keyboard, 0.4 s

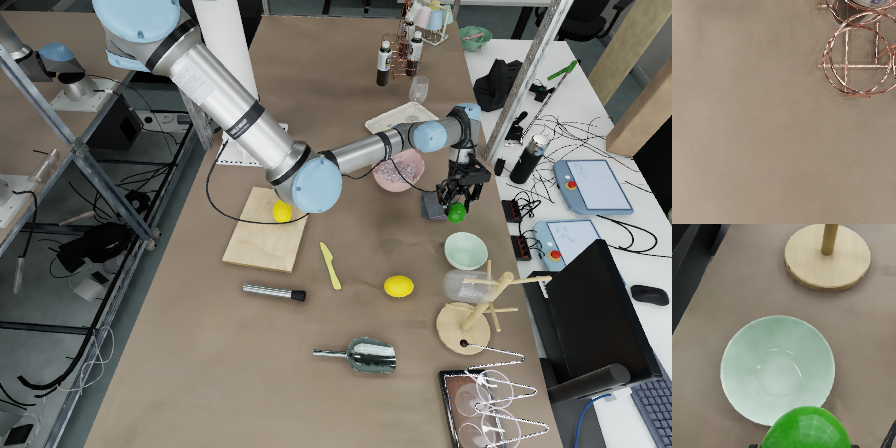R 370 875 665, 6 91 -40, -99 0 -16, 63. L 139 814 1923, -7 100 4, 5 4 -100, 88. Camera 1026, -1 82 58, 100 1 0

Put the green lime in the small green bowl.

R> d1 f1 x24
